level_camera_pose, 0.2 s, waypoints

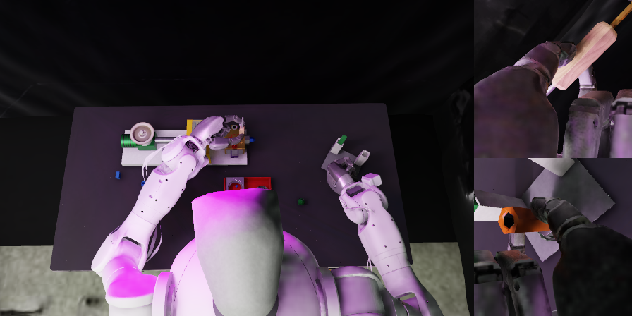R 367 1185 419, 47 46 76, 85 0 -52, 17, tips -46 -81 198, -45 -106 197, -28 -77 98, -6 -78 91, 12 -85 82. L 19 1061 480, 87 48 6, -7 -1 100, 11, tips -42 87 192, -44 108 193, -26 79 99, -6 81 93, 13 87 83. Camera 1262, 0 94 35, 100 0 0
R592796355547546576585500448017t500500500i500500500m500500500r500500500l500500500 L505765370587548506493499600011t500500500i500500500m500500500r500500500l500500500

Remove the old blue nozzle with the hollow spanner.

R592795355547546576585500448000 L505765370587548506494499600000t500499500
